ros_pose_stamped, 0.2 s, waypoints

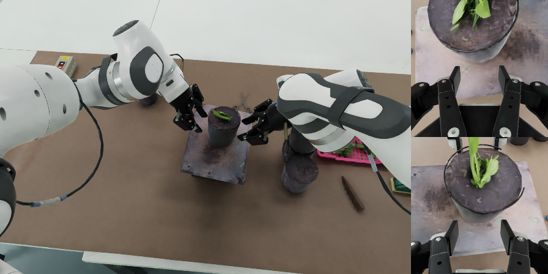R 481 -55 163, 13 65 -75, 98 -20 -1, 56. L 504 72 152, -9 -48 -87, -98 20 -1, 55. Camera -10 5 864, 54 6 -84, 9 -100 -1
right_pose: {position: {x: 0.4814, y: -0.0548, z: 0.1632}, orientation: {x: -0.725, y: -0.590, z: -0.272, w: 0.228}}
right_gripper: {position: 0.0560}
left_pose: {position: {x: 0.5044, y: 0.0722, z: 0.1524}, orientation: {x: 0.613, y: -0.749, z: 0.162, w: 0.192}}
left_gripper: {position: 0.0554}

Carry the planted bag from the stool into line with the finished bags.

right_pose: {position: {x: 0.4828, y: -0.0508, z: 0.1512}, orientation: {x: -0.721, y: -0.594, z: -0.277, w: 0.226}}
right_gripper: {position: 0.0564}
left_pose: {position: {x: 0.5065, y: 0.0659, z: 0.1493}, orientation: {x: 0.614, y: -0.746, z: 0.165, w: 0.197}}
left_gripper: {position: 0.0560}
